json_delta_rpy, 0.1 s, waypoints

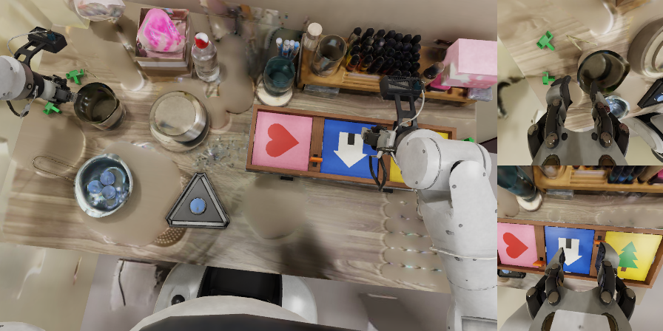R 470 -213 183, 44 13 -89, 15 -99 -7, 60. L 448 494 127, 23 -12 -97, -17 -98 8, 33. Camera 223 24 913, 17 3 -99, 18 -98 0

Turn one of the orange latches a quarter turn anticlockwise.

{"right": {"position": {"x": 5.0, "y": -37.7, "z": -10.0}, "rotation": {"roll": -6.0, "pitch": 14.5, "yaw": -4.6}, "grip": 0.33}, "left": {"position": {"x": -0.4, "y": 2.0, "z": 6.0}, "rotation": {"roll": 0.5, "pitch": -0.3, "yaw": -0.1}, "grip": 0.28}}
